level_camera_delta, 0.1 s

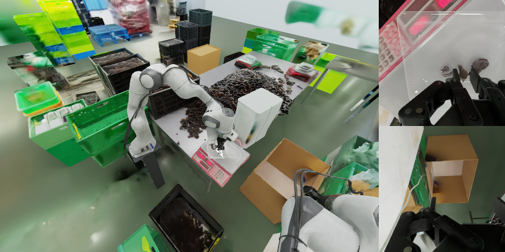R 491 595 138, 37 88 31, -60 -2 80, 87. L 212 851 562, 1 100 0, -2 0 100, 24. Camera 994, 0 74 67, 100 0 0

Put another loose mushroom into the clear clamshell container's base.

R500500500500500500501 L498475502500500500499
